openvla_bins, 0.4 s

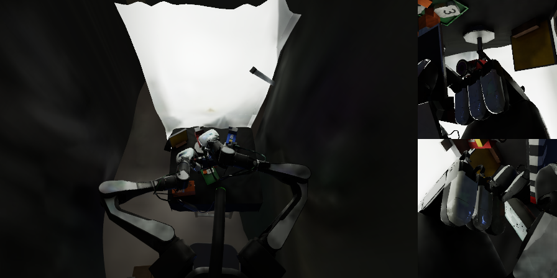R 4 70 1105, -29 62 73, 38 78 -50, 26, tips 33 96 65, 35 46 70, 21 72 4, 37 72 -9, 51 70 -22. L -43 135 1167, 85 13 52, -25 -75 61, 3, tips 28 -86 78, 25 -56 79, 14 -73 20, 29 -74 7, 44 -78 -6. Camera 1182, -1 -54 -84

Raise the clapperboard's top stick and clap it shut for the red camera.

127 130 130 127 138 129 87 128 128 128 128 128 128 128 128 128 128 128 128 128 128 128 127 129 130 130 121 124 0 128 128 128 128 128 128 128 128 128 128 128 128 128 128 128
